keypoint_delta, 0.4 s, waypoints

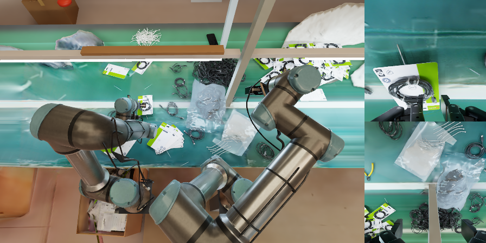R 315 654 471, 0 87 49, -100 0 1, 87. L -299 1026 644, 0 85 52, -100 0 0, 30. Camera 1089, -1 89 46, 100 1 0

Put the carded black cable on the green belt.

L502523516503499501494499501
